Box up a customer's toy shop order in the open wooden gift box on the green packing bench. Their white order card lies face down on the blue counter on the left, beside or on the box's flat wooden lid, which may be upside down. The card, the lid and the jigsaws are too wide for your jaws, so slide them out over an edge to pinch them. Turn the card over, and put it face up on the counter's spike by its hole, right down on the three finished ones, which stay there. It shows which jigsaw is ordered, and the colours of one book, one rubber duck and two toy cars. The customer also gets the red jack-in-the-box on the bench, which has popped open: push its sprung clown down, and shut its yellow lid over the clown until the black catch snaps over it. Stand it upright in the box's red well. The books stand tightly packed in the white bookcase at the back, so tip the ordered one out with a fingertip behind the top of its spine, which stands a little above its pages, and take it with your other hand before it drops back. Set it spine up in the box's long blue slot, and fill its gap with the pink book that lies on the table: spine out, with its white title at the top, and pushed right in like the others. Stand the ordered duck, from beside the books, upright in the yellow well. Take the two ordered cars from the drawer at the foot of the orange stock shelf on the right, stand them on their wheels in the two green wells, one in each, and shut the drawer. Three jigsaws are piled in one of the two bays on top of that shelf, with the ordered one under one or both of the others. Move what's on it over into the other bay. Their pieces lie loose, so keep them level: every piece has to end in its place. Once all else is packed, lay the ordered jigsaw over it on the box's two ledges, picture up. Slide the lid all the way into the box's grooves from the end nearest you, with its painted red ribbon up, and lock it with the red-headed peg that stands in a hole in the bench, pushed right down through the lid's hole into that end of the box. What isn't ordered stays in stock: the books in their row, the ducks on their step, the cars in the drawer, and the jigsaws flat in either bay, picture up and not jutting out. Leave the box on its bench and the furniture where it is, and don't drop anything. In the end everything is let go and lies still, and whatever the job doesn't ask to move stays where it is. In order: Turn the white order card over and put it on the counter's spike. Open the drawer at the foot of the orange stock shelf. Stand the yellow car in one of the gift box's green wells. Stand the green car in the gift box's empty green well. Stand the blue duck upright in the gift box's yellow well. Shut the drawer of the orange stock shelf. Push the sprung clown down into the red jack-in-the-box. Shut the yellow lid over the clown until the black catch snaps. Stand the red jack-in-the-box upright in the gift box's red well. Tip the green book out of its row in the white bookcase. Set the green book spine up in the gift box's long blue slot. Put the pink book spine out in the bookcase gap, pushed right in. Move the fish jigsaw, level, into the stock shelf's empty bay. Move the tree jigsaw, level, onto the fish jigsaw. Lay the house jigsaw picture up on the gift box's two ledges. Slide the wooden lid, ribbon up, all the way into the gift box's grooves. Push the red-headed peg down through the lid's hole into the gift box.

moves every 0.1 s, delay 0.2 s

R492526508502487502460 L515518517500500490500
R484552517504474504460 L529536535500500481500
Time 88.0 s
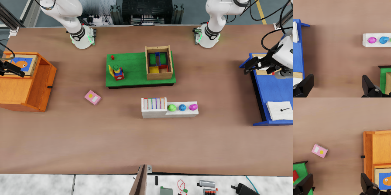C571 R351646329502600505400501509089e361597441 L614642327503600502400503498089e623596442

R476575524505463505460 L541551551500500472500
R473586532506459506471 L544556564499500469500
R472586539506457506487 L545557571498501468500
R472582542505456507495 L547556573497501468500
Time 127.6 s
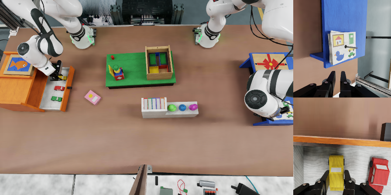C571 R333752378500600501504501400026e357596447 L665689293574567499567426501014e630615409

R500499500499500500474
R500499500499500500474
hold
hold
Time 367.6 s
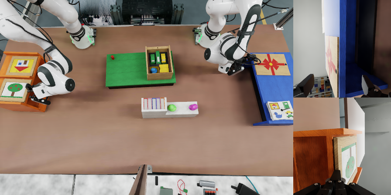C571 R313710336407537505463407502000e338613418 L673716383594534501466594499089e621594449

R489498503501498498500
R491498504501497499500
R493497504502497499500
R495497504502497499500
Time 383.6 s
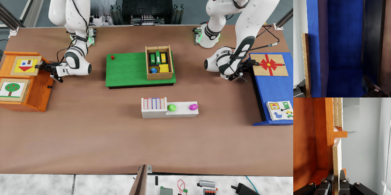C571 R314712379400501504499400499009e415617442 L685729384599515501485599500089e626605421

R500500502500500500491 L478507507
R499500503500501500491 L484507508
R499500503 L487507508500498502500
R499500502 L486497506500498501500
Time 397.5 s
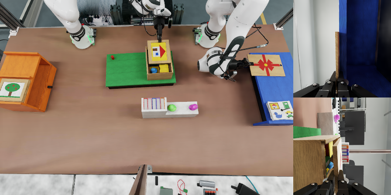C571 R520710424501510400501400490009e420641512 L676718384600500502500600500005e620606420

R495498501
R495499501
R495500501
R495500500
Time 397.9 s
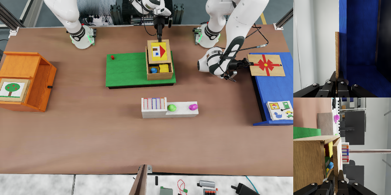C571 R520710424501510401501401490009e420641512 L676718384600500502500600500005e620606420

R496500500
hold
hold
hold
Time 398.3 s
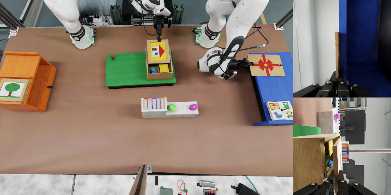C571 R519710424501510401501401490009e420640512 L676718384600500502500600500005e620606420

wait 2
R503501499
R504502498501498500491
R504502498
R504502498
R504502499
R505502499
R504502499
R504501498
R502500498
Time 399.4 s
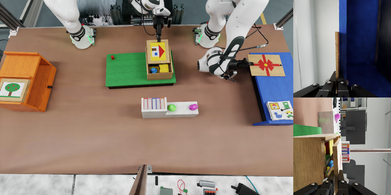C571 R519710424501511401501401489009e419640512 L676718384600500502500600500005e620606420

R502500498
hold
hold
hold
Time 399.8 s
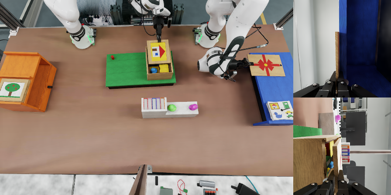C571 R519711424502511401501401489009e419639512 L676718384600500502500600500005e620606420

R501505500
R501509501499501499491
R501512501
R501512501
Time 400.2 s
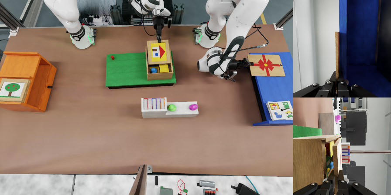C571 R519711423502511401501401489009e420639512 L676718384600500502500600500005e620606420

R502512500
R502511500
R503512500497500500491
R504510499496500500491
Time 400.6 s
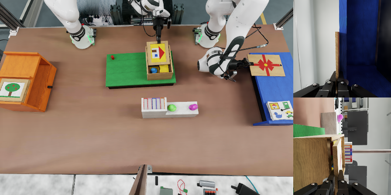C571 R519714424502513401500401487009e420640511 L676718384600500502500600500005e620606420

R504508499496500500491
R505506499496500500491
R505505500497500500491
R505504500497500500491
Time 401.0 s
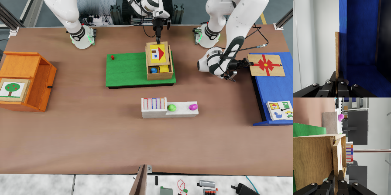C571 R518716424502512401500401488009e421641511 L676718384600500502500600500005e620606420

R505504500
R505504500
R505503500
R504501500
R502499500
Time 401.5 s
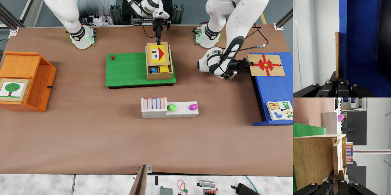C571 R519717424503510401501401490009e421643512 L676718384600500502500600500005e620606420

hold
R498498500
R498499501
R498499501
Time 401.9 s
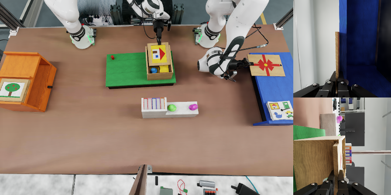C571 R520717424503508400501400492009e422645513 L676718384600500502500600500005e620606420

R497499500
R497500500
R497500500
R497500501
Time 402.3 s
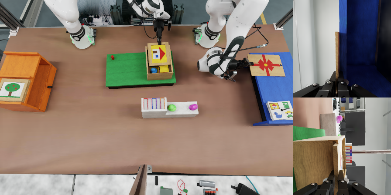C571 R520717424502509400500400491009e422645513 L676718384600500502500600500005e620606420

R497500501
R497500501
R498499501500500501527
R498499500500500501527
R498499500500500500527
R498500501500500500515
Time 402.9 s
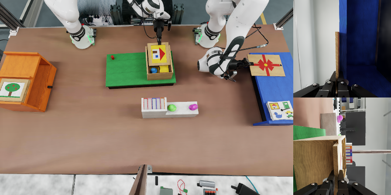C571 R520717423502509400500400491015e422645513 L676718384600500502500600500005e620606420

hold
hold
hold
hold
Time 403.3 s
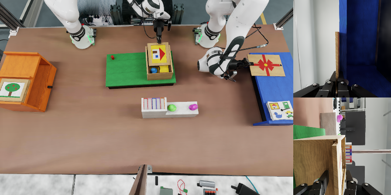C571 R520717424502509400501400491036e422645513 L676718384600500502500600500005e620606420

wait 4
R498499507502500500500
R498498514503500500500
R498498518504500500500
R497499518504500501500
R497500514504500501500
R495501509509499501500
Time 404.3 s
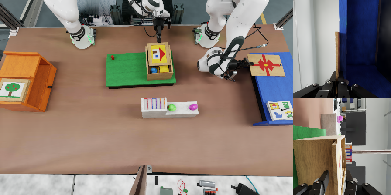C571 R520716427503510401500401490036e420643513 L676718384600500502500600500005e620606420

R492501505515499502500
R493502502516498502500
R492501502520497502500
R491501502522497502500
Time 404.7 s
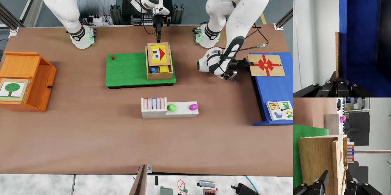C571 R519715430503516401501401484036e418639513 L676718384600500502500600500005e620606420

R492501502519497501500
R495501502514498501500
R498503501509498500500
R502504501505498500500
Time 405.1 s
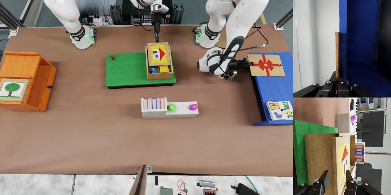C571 R516714430504534406503406466036e414628508 L676718384600500502500600500005e620606420

R505505501
R506504501
R506502501
R505501500
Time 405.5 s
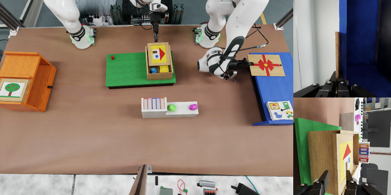C571 R515715430505538408503407462036e412624505 L676718384600500502500600500005e620606420

R504500499
R503500499
R503500498
R503500498
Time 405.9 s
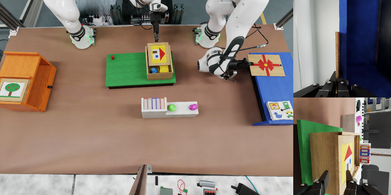C571 R515715431506538408503408462036e412624505 L676718384600500502500600500005e620606420

R502500499
R502500500
R502499500
R502499501
R502499501
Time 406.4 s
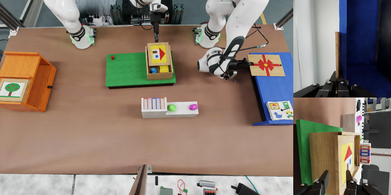C571 R516715430506539408503408462036e413624505 L676718384600500502500600500005e620606420

hold
hold
hold
R500501499499501500464
R500500499499501500464
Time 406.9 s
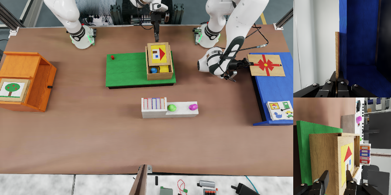C571 R516715431506539408503408461036e413624505 L676718384600500502500600500005e620606420

R500500499499501500466
R500500500499500500483
hold
hold
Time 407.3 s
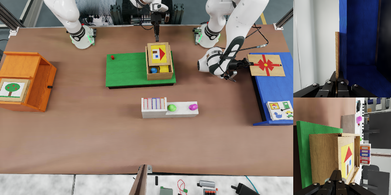C571 R516715430506539408503408462001e413624505 L676718384600500502500600500005e620606420

hold
hold
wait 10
R500500491
R500500482
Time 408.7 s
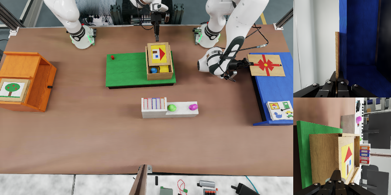C571 R516715431506538408504407462000e413625505 L676718384600500502500600500005e620606420

R501500474
R501502469
R502503475
R503504476
R503504479
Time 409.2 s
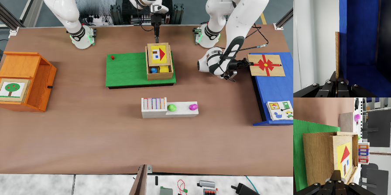C571 R516714426504538407502407462000e414625504 L676718384600500502500600500005e620606420

R503505481500497502500
R503505481500497502500
R503505482500497502500
R504506482500497501500
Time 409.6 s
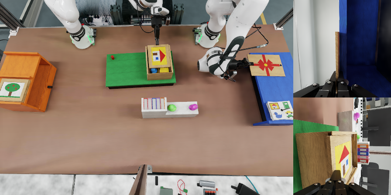C571 R516714422503538408501407462000e415625503 L676718384600500502500600500005e620606420

R504506482500496501500
R504506481500496501500
R504506481500496501500
R503506484500496502500
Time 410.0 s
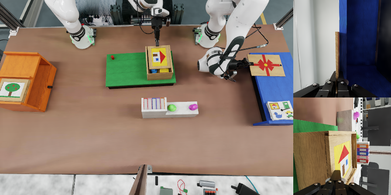C571 R516714419503538408501407462000e416625502 L676718384600500502500600500005e620606420

R502507488500496502500
R502506491500496502500
R502506492500496501500
R502506493500496501500
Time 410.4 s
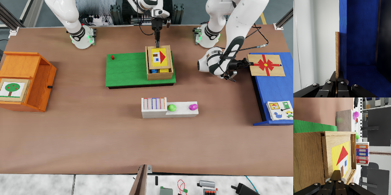C571 R516714417503538407501407462000e416625502 L676718384600500502500600500005e620606420

R502506493500496501500
R501506493
R500506495
R499506497
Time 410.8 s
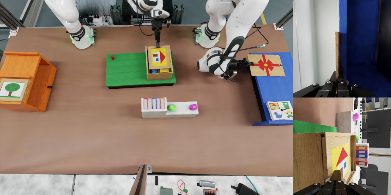C571 R517714415505537407503407463000e416625502 L676718384600500502500600500005e620606420

R499506498
R498506499
R498506499
R498506499
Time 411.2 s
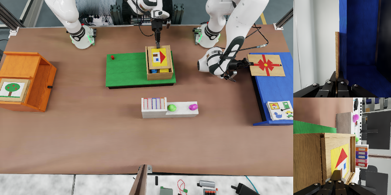C571 R517714415506537407504407463000e416625502 L676718384600500502500600500005e620606420

R498501501
R498496502
R498495509
R497494516
R497494516
R497495521
R496495523
R495496523
R493496522
R493496518502503500500
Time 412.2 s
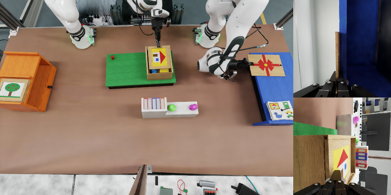C571 R518714418508537407504407464000e416625502 L676718384600500502500600500005e620606420

R492499514502503500500
R491500510502504499500
R492503509502504499500
R492504509502504499500
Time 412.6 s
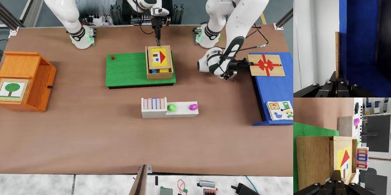C571 R519715421509537407505407464000e415625503 L676718384600500502500600500005e620606420

R492504509502504499500
R492504509502504499500
R492504509502504499500
R492504509502504499500
R492503509502504499500
R495499505501503499500
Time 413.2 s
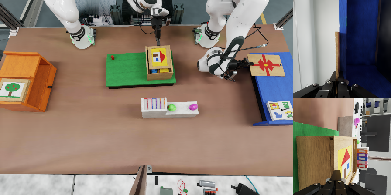C571 R518716422508537408505407463000e415626503 L676718384600500502500600500005e620606420

R499495501
R501493499
R502493499
R503493499
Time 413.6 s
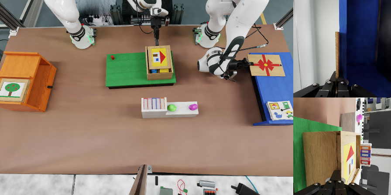C571 R516717423505538408504407462000e415626504 L676718384600500502500600500005e620606420

R502494499
R501496500
hold
hold
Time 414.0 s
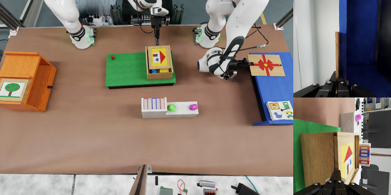C571 R516716423505538408503408462000e415625503 L676718384600500502500600500005e620606420

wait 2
R500501497
R500501494
R500501493
R501502491
R501503489
R501504489
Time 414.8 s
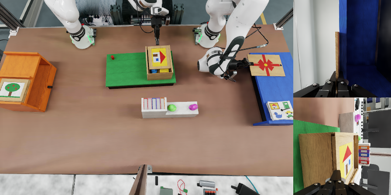C571 R516715423505538408502408462000e415625503 L676718384600500502500600500005e620606420

R501505488
R502505487
R503505488
R503506487
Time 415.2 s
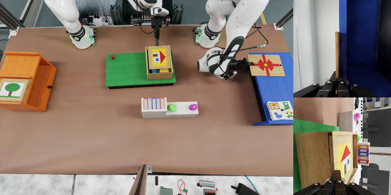C571 R516715421504538408502407462000e415625503 L676718384600500502500600500005e620606420

R504506486500497501500
R504507487500497501500
R504507486500497501500
R504507485500497501500
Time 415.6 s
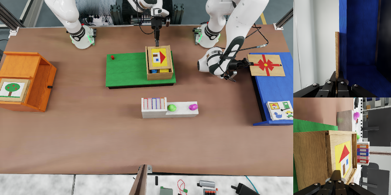C571 R516714419504538408501408462000e416625502 L676718384600500502500600500005e620606420

R504508487500497502500
R504508489499497502500
R504508491499497501500
R504508493499497501500
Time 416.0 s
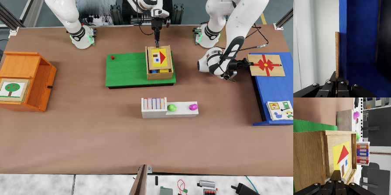C571 R516714417503539408501408462000e416625501 L676718384600500502500600500005e620606420

R504508494499496501500
R504508494499496501500
R504508494499497501500
R503507495
R502507497
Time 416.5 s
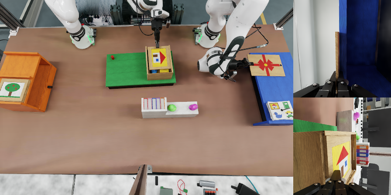C571 R516714416504538408502408462000e416625501 L676718384600500502500600500005e620606420

R500500500
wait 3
R500497505
R500494511
R500495517
R499495522
R498496524
